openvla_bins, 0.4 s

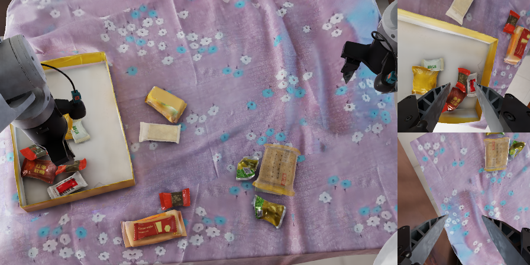R 315 -89 759, 0 38 92, -95 -30 13, 65. L -261 42 783, 6 49 87, 46 76 -46, 45. Camera 825, 0 -38 -93

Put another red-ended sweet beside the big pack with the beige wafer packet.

128 128 128 128 128 128 202 129 137 144 128 128 128 140
